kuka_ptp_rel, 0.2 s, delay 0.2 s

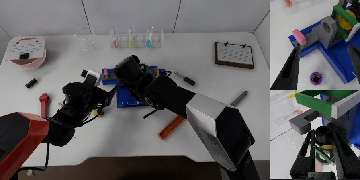R joints 46 130 -107 22 -25 124, 436 14 106, 72 13 -68, -68 3 -73, 21. L joints -28 111 -37 -55 0 0, 398 112 105, 82 -45 -36, -48 -88 0, 67. Camera 68 17 696, 46 -1 -89, -1 -100 0

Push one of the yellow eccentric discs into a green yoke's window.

R: PTP_REL {A1 -0.03, A2 0.12, A3 -0.17, A4 0.04, A5 0.02, A6 0.02}
R: GRIP(9.3)
L: GRIP(66.7)
